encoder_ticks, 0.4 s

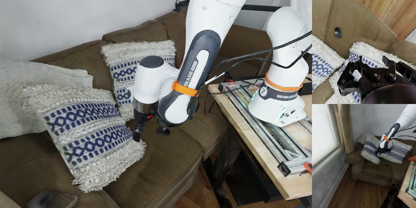R joints 19 35 -15 -133 22 174 8, 539 -16 264, 14 -8 -99, 40 92 -1, 78. Camera 557 460 844, -13 -74 -66, -98 17 0
2260,2442,1881,540,2298,4023,2141,78

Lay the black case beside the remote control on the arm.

1970,2513,2050,477,2302,4202,2011,84
